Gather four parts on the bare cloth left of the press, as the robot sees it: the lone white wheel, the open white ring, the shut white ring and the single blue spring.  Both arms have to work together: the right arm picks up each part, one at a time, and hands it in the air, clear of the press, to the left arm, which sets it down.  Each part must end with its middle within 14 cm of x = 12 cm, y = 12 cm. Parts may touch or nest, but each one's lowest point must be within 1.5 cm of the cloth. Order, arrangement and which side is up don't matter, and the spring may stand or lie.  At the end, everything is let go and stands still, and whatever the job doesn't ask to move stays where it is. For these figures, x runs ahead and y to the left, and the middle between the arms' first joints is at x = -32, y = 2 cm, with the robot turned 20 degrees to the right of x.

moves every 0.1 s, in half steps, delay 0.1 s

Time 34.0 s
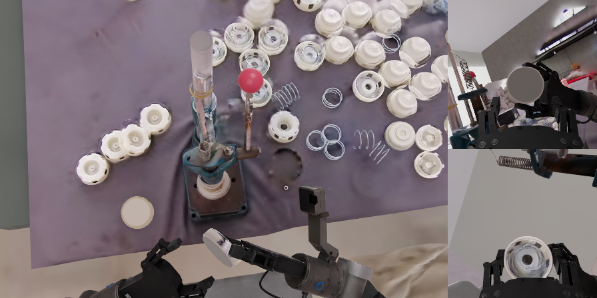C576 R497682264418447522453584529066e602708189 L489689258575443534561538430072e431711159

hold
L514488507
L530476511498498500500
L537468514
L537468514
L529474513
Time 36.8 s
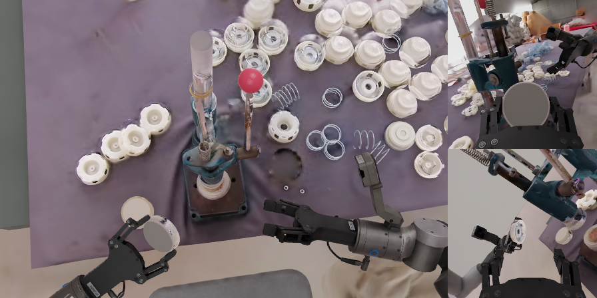C576 R515705278402500518511579561071e621693199 L472707271579486559561523424065e420702153

R524532555528504457500 L443546527467490525490
R524532555528504457500 L443542521467492525490
R524536555526504457500 L443538517469492525490
R527536559526504457500 L443532513469492525490
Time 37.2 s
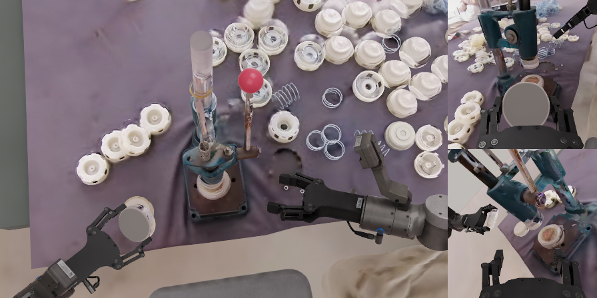C576 R521713290407527524536558573071e624689206 L461717276575516564563514424065e411697154

R531538561524504457500 L443530511467492525490
R543542574524506457500 L446528510467492525490
R550546582526504457500 L448528508469492525490
R552550586522504463500 L452538508469492523490
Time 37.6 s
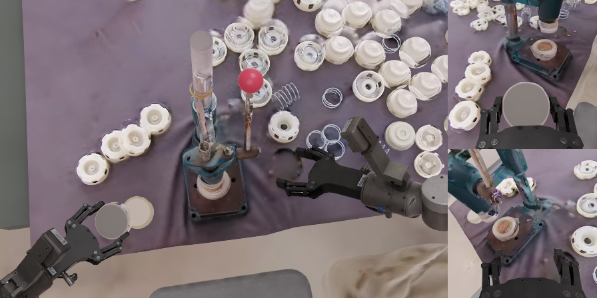C576 R528722304421550534553529580071e625687214 L449725278566544561566506425065e402691157

R552550586515504471500e482514543 L454548508469492523490
R529552573511504476500e474526541 L466552504477494517490
R505550562511502480500 L478552503483498513490
R486542539509500486500 L490546502488498509490
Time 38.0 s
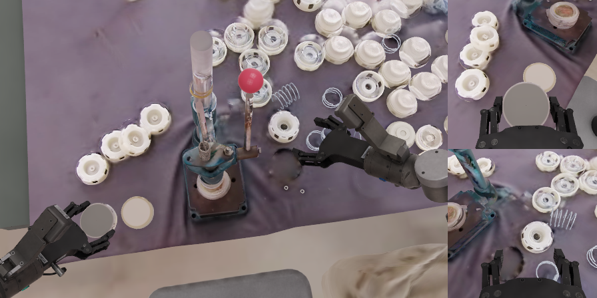C576 R537733320434562543559506581071e622689223 L441734279555564554569501428065e396687163

R481532527506502490500 L494536502494498506490
R485518511 L498520500
R494506502 L498506500
hold
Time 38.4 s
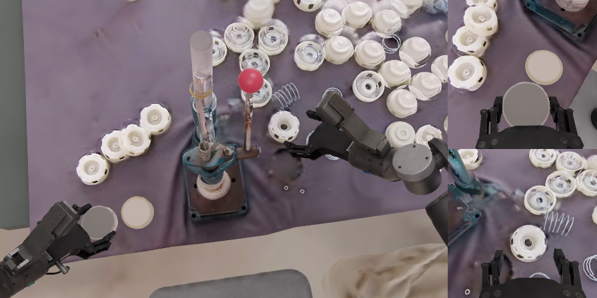C576 R535738325438564546559500580071e618692227 L440740279552568551570500429065e395687166

hold
R492518508 L498512502
R483536515 L498524502
R473544519 L498532500
R469542521 L498530498
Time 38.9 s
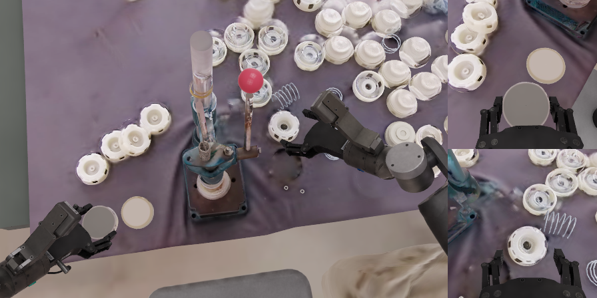C576 R533743327439564546560499580071e615695228 L440743279552568551570500429065e395687166

R473530517 L498524498
R479522513 L498518500
R488512509498498500480 L498510502498500500514
R494506504498498500480 L498506500498500500509
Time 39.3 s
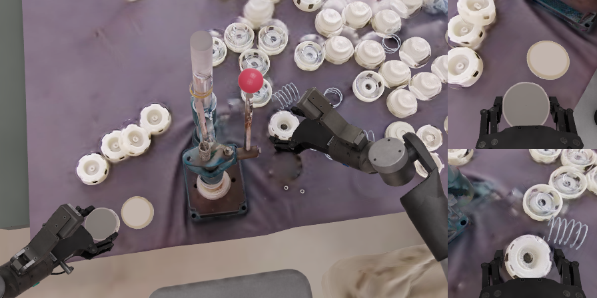C576 R528748330438564546559500580068e610698232 L440748279552568551570500429065e396689166

R498500502500500500487 L500502500500500500507
R498500498500500500488
R498500498500500500488
hold
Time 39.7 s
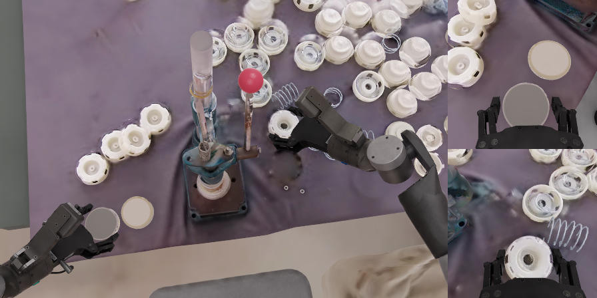C576 R528749331438564545559500581065e610698232 L440748279552568551570500429072e396689166

hold
R505478488498498506490 L498480494504500498500
R513456479496498510490 L496458490506502496500
R520432457489498518490 L503432482514504491500
R515418437483494525490 L509418474521506487500
R510418418478492533490 L524414461527508481500
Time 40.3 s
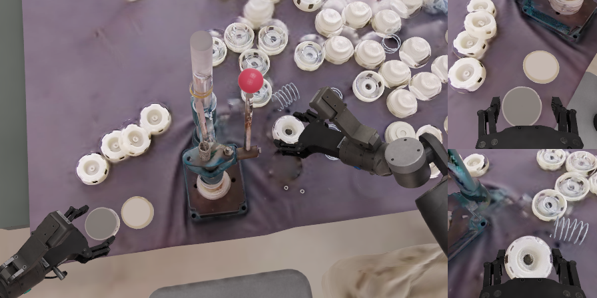C576 R529739323431560540557512581065e615695228 L440738277557561555568502427072e397686161

R504420408476492539490 L532410455535508478500
R496432402474492541490e525488437 L538420452535508476500
R492438404474492541490e517496437 L540426452535508476500
R482444411472492541490 L544434458535508476500
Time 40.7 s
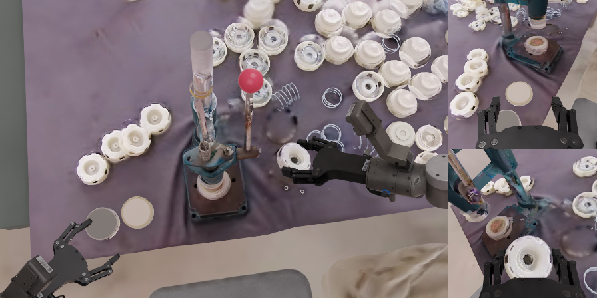C576 R529723304413543525544541580065e622690217 L448720268569536563564510424072e407687147

R476444419472490541490 L546438462535510474500
R469442429474490543490 L550444466535510474500
R463444432474492543490 L551452470535508474500
R459444438472492543490 L555458476535510474500
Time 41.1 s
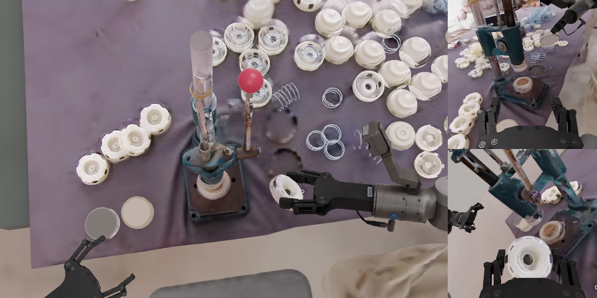C576 R523711288402518512522567571065e622692209 L458707260578505563561519423072e417690141

R455442442472490543490 L557462483535510474500
R450444446472490543490 L561468489535510474500
R446442446472490543490e453548468 L562472493537510474500e514542535
R446442450472490543490e445550467 L566470497537510474500e508544546
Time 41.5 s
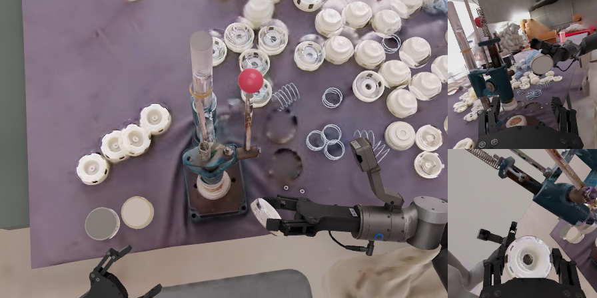C576 R513699276401489505494583556065e616699203 L470699256580474554560529425072e425698144

R446440454472492545490 L570468499535512476500
R446446459474492541490 L564466505529510477500
R448450462476492539490 L558466511525508481500
R459460470481492531490 L544470510519504487500e510528541
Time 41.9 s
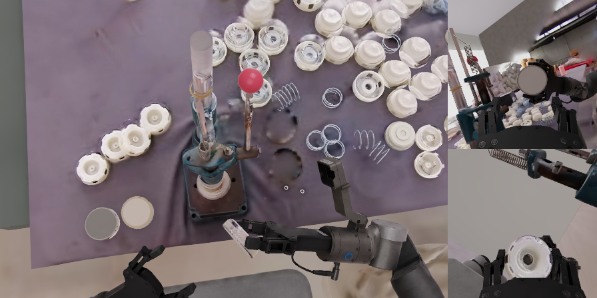C576 R502687267408461504465586538065e605707197 L483693256577450540560536429072e429707153

R467470478485494523490 L534476512512502493500e501518532
R482484489491498512490 L518488505506504498500
R494496496 L504494502
hold
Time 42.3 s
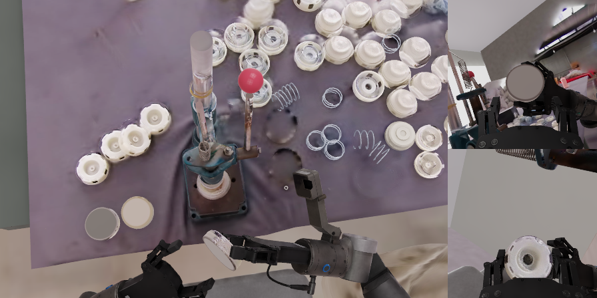C576 R497682263414449505453583530065e598711195 L489689258575444534560538430072e430711158

hold
hold
L516488505
L532476509498498498500
L539464514
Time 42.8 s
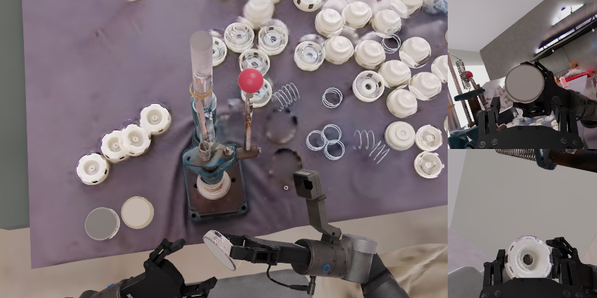C576 R497682263414449506453583530065e598711194 L491688258576444534560539430072e431711159

L541464516
L531470513
L524474511
L514486507500500500480
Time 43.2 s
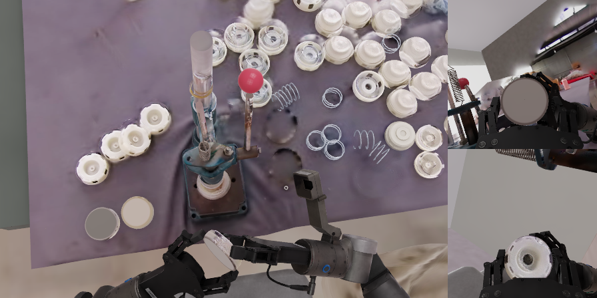C576 R497682263414449506453583530065e598711194 L498682261575444535561538430072e438714160

L504492502502500500480
L502498500500500500487
L502500500500500500487
L502500498500500500488
hold
R500502500500500500514
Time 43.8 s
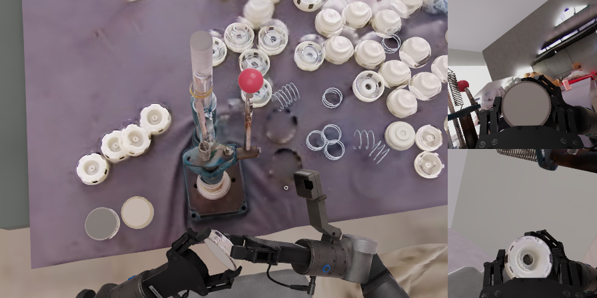C576 R497682263414449506453583530065e598711194 L499681262574443535561537431066e439714160

R500502500500500500508
R502502500500500500506
R504502502 L498500500
R522514503504500494500 L482510495498500502490
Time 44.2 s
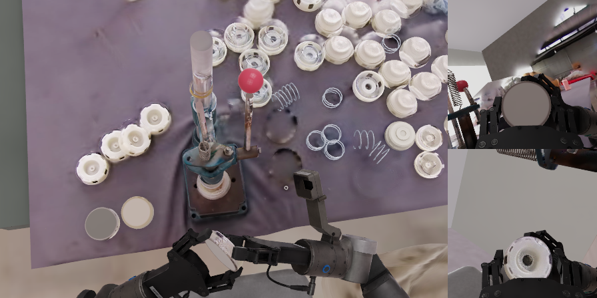C576 R497682263414449506452583529071e599711195 L500681262575444535561538430066e438714160

R540528504509500488500 L468522491494498506490
R563546521517500479500 L448538492485496511490
R575558533525498471500 L434544493479494513490
R576562551530500463500 L422552500473492519490
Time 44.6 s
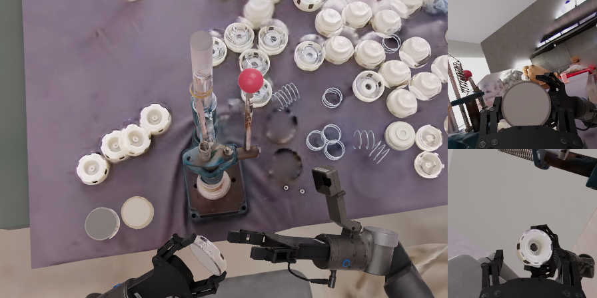C576 R506689265409458500461584537072e606707198 L492686260576450540561535429066e433710156

R571562561532500459500 L414556506467490523490
R565556567534500459500 L411554512467490527490
R561550569534500461500 L413550516467490527490
R557548571534500461494 L415546518465490524490
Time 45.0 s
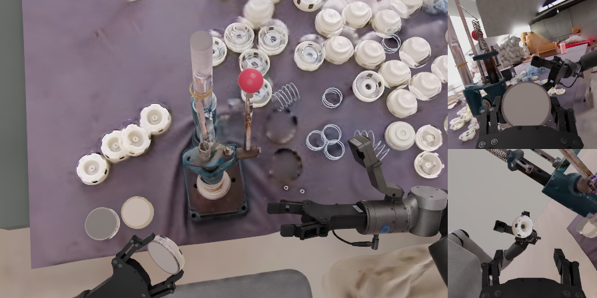C576 R520702277401486493484581556072e616699210 L475697262580473554560528425066e421700148

R553548570534500461494 L417544518465490524490
R555544575534498461492 L419544520467490527490
R557544577534498461495 L417542520467490525490
R562542583534500461492 L417542520467490525490
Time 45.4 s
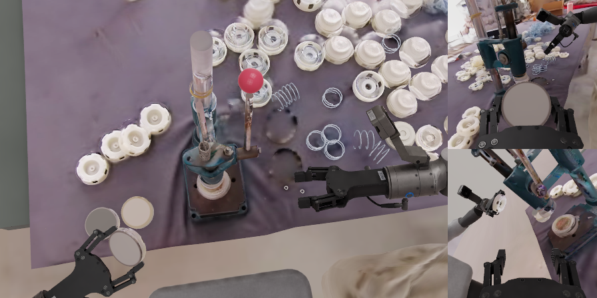C576 R531713291402516492505566575064e620692222 L459707266578503563561518423066e411690146

R564540587532500461494e511454557 L417544520467490527490
R570536595532500461492e505454560 L415544520467490525490
R576538600534498459495 L415542522467490525490
R577530604532498463495 L415546522467490525490
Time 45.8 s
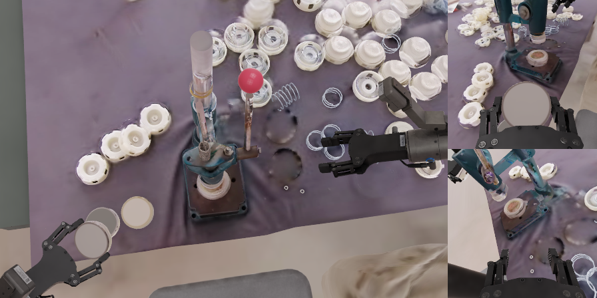C576 R545722309411545499520543588055e621684233 L442717270570532563564510424066e402683149

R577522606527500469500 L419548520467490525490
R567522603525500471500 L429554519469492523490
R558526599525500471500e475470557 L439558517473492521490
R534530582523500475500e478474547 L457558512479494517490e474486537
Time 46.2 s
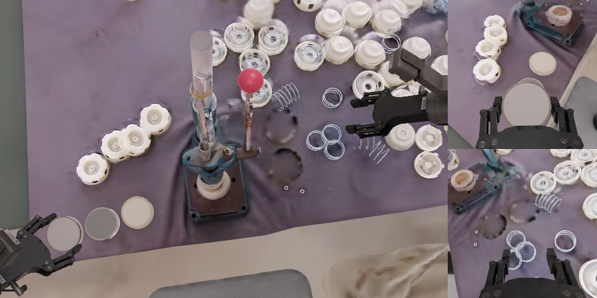C576 R560729330424564509527518595052e616680245 L427728273559557557568502427066e394676156

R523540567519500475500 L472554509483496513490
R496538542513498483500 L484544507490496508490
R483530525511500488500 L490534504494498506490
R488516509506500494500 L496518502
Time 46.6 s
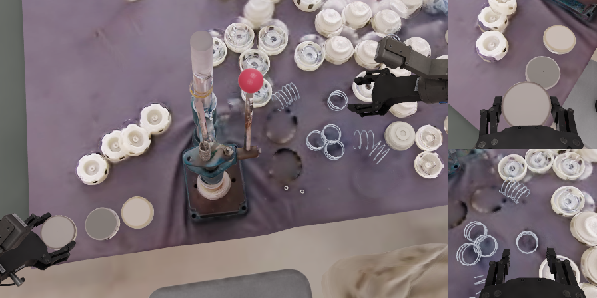C576 R563736342435574518528501596052e612678252 L422739274553568552570500429066e390674162

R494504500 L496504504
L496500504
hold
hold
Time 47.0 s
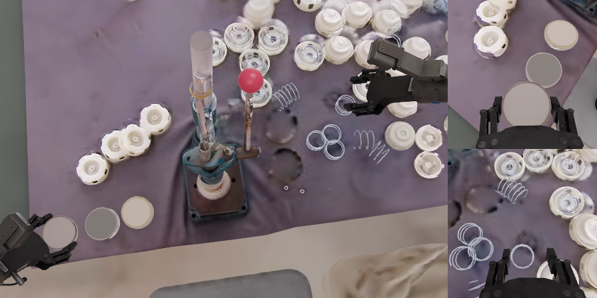C576 R562737343436574519528499596052e612678252 L422740274552568551570500429066e390674163

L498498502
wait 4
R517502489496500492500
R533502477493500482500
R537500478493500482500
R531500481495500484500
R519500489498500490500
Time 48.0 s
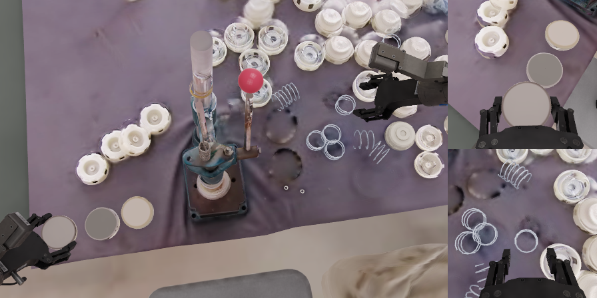C576 R567738339444582516528500596052e614676251 L422740274552569551570500429066e390674163

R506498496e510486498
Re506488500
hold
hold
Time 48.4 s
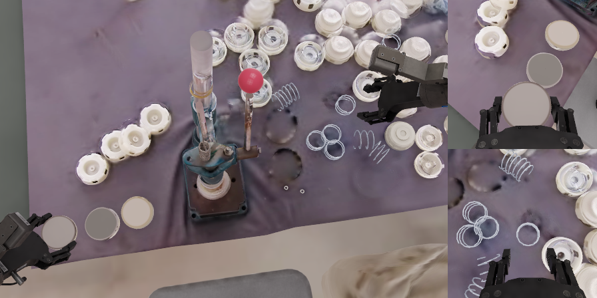C576 R568738338447583515528500596052e615674250 L422740274552569551570500429066e390674163

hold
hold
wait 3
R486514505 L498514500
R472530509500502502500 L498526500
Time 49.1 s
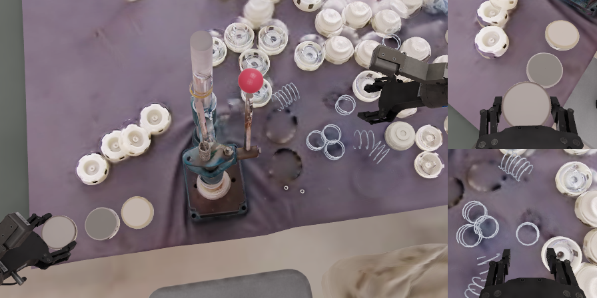C576 R568738339447583516528500596052e615675250 L422740274552569551570500429066e390674163

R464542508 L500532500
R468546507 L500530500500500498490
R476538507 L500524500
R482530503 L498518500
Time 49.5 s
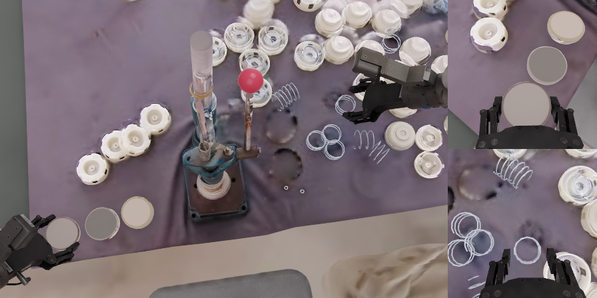C576 R562745341446583516529500596052e611678253 L422746274552568551570500429066e390675164

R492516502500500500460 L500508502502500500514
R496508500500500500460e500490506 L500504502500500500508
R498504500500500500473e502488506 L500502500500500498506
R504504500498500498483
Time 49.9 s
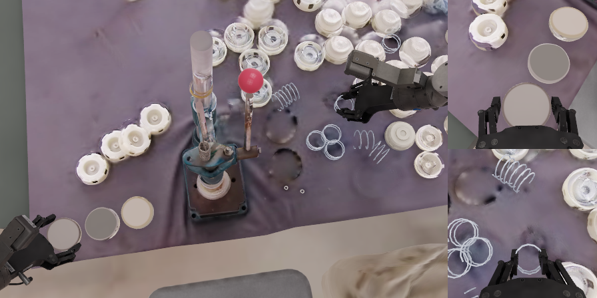C576 R560748341445582517529500596029e610678254 L422748274552568551570500429071e390676164

R502502500498500500483
R502502500500500500483
hold
hold
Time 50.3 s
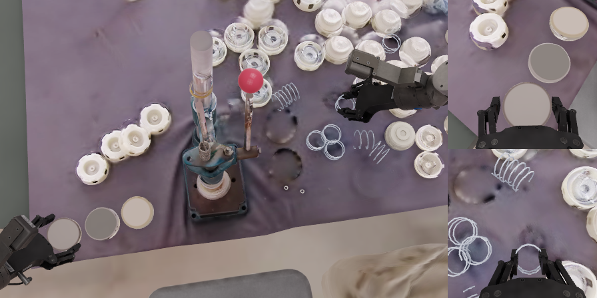C576 R560748341446582516529500596029e610677254 L421748274552568552570500429072e390676164

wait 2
R506478490496500502490 L500480496504500498500
R511456482494500506490 L500460492508502496500
R498428464491500512490 L515442483516504491500
R481416443487498517490 L527434475523506485500
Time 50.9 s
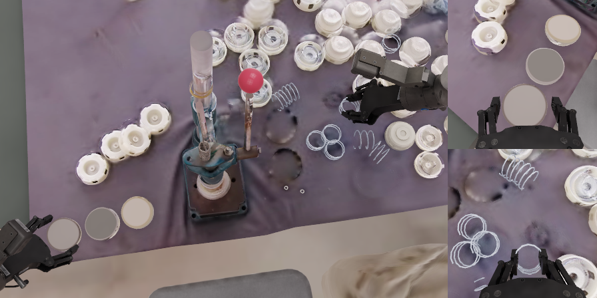C576 R561743338443581513529505596029e613676252 L422742273555564554569501428072e391676161

R459418422483496521490 L544438466529508479500
R446426411481498521490 L552442464533508477500
R434436403481498521490 L558452463533508475500
R430442403483498521490 L560458465533508477500
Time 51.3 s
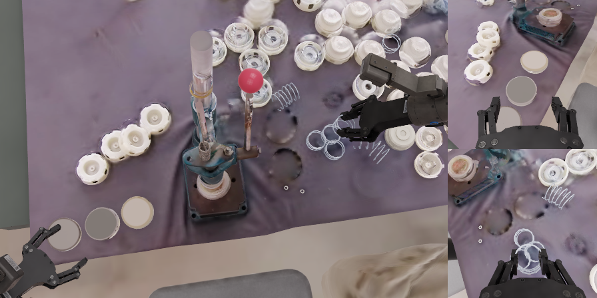C576 R553728321432573502526522594029e620672245 L432730267567542562565508425072e400680150

R426444403479498525490e526486465 L564464465533508477500
R424442404475496529490e519490471 L568464465533510475500
R426446409471496531490 L567464469533510475494
R426444415468498535490 L567462473533508475494
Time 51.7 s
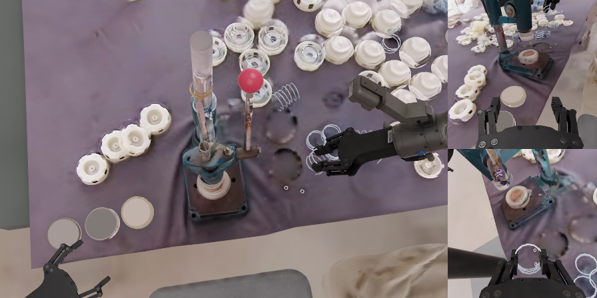C576 R537716301419557489519543588029e625671238 L445721260576513564562517423071e409686144

R429444423468498537490 L569458475533508475492
R435446429466498537490 L571458479533510475495
R437448435466498537490 L573452485533510475494
R437450439466498537490 L576446491533510475500e515532521
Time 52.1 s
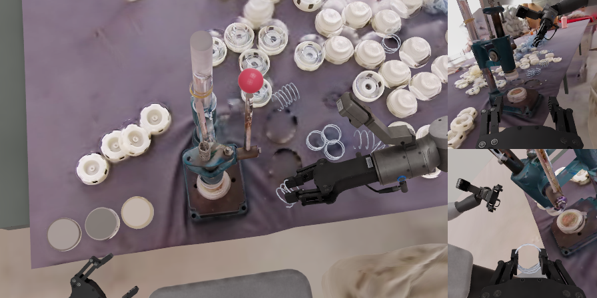C576 R523705286407529478503567574029e626674234 L460712254580484558560525424063e417693144

R439452443466498537490 L578440500533508477500e513536531
R442452445468496539490 L580438506533510477500
R444450449466498539490e477556483 L576438509531508479500
R444452451466498539490e471560479 L567444513527508483500
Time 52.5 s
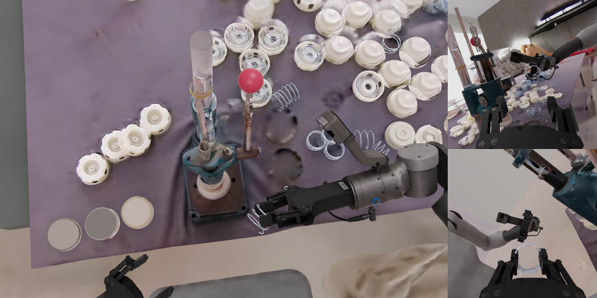C576 R510695274404497473482581556029e623682232 L475700254579459546560533427060e422701149

R448452456468498537490 L555452515521506487500
R452456460468498535490 L547460514517504489500
R459464466473498529490 L535470514510502490500
R467472470479498523486 L528476511508502494500e509516524
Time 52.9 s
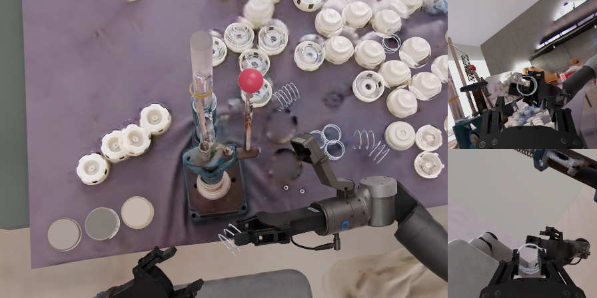C576 R500686266409467477460585535024e617692228 L486691256576446537561537430060e429709156

R485482485489500514492 L516488507e497508516
R496492494498500506492 L506496502
R500496502502500502492
R500496502
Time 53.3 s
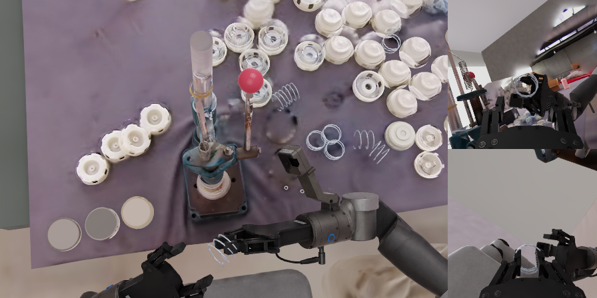C576 R497683263412458479454584529021e615696226 L489689258575443534561538430060e430711159

R500496502
R500496500
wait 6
L516492507
L531482513
L537470514
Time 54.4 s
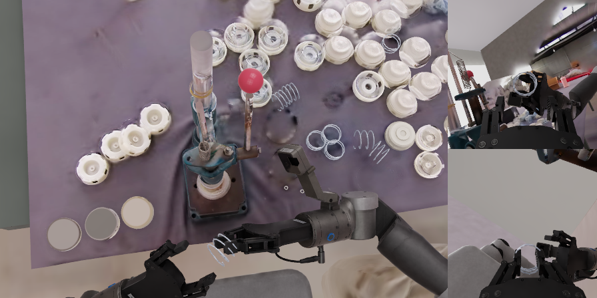C576 R497683263412458479453583530021e614696227 L491688259575444535560538430060e431711159

L539468516
L529474513
L522478509
L512488505500500498460
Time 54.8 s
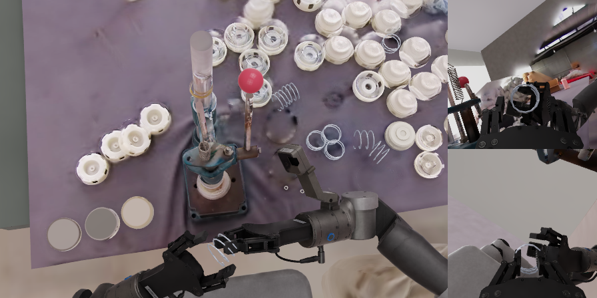C576 R497683263412458479453583530021e614696227 L498684262575444535561538430060e436714161

L504492500500500498460
L502496500500500498465
L502498498500502500483
L502498498500502500483
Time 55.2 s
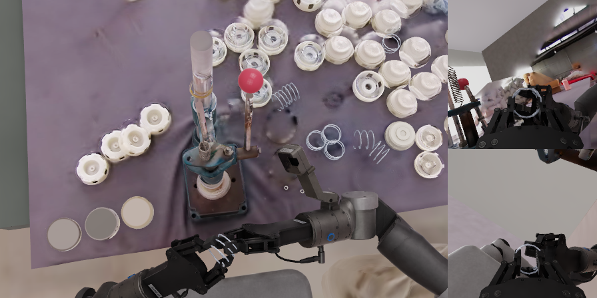C576 R497683263412458479453583530021e614696227 L499683262575443535561538430031e438714161

L502498498500500500483
hold
hold
hold
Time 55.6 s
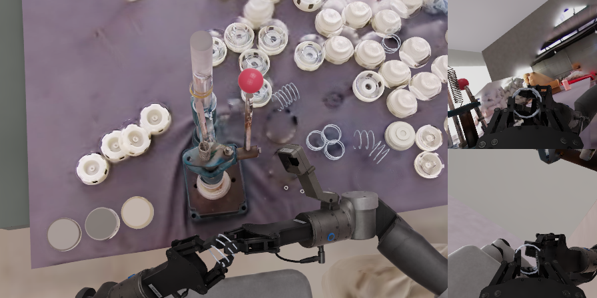C576 R497683263412458479453583530021e614696227 L499682262575443535561538430031e438714161

hold
R500502502500500498530
R500502502500500498530
R502502500500500500521 L500502500
R504502500500500500506 L496504502
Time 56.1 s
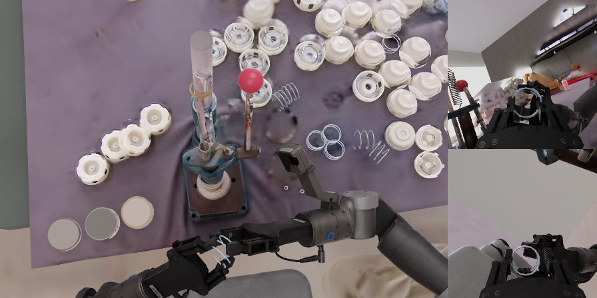C576 R497683263412458479453583530047e615696227 L499682262575443534561538430031e437714161

R520510505 L478518497494498504490
R536518508 L460530494490498506490
R547526514498500498520 L438548501479494513490
R553528516498500500520 L421562512471492521490
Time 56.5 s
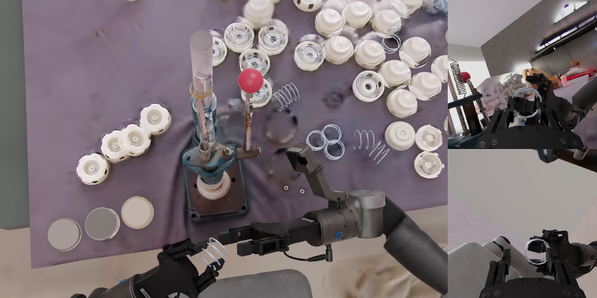C576 R502685264412458478453583530054e616694226 L494687261576448539560536429031e433712158

R545526514500502498514 L411566526465490526490
R536522512 L408566538463488528490
R518512507 L412562544463488528490
R506506504e498506494 L416560548461488528490
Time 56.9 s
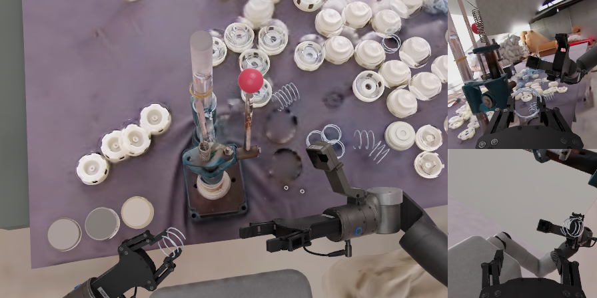C576 R510689266412458479453583530071e619692225 L477701268580475554560527424031e421704154

L416554550461488528490
L414552550463488528490
L408552550463490530490
L400552551463490530490
